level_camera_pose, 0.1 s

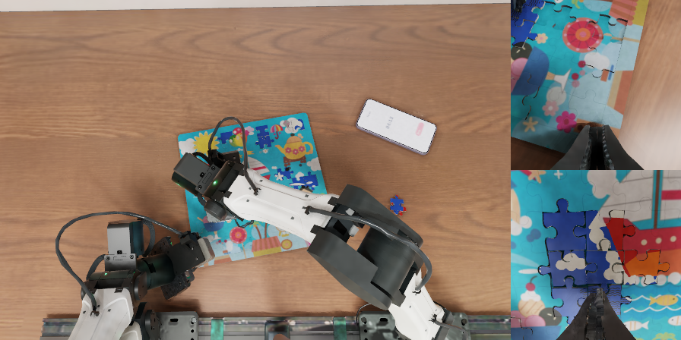R -56 863 227, 0 98 21, 99 -4 16, 0. L -127 869 110, 60 75 28, 44 -1 -90, 0. Camera 890, -1 95 33, 100 2 0
R486716307500598521599496516000 L468717277560575528544499410000

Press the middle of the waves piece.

R488720306504598518598493516000 L467720275556579525545497411000
